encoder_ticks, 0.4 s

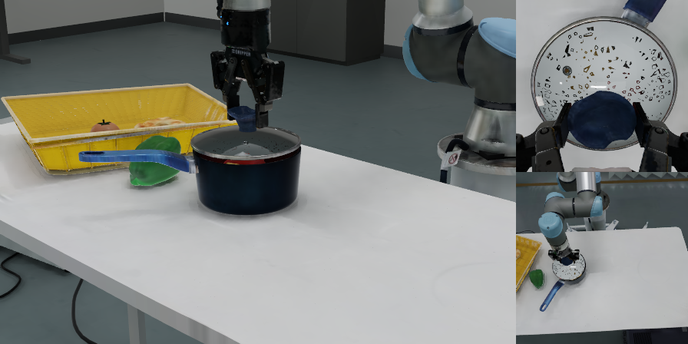R joints 121 -104 -102 -64 90 2, 547 171 135, 0 0 -100, 47 -88 0, 63. Camera 835 1411 479, -23 -92 -32, -97 24 -1
3423,862,890,1318,3071,2075,63

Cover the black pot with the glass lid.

3423,857,885,1326,3071,2076,22
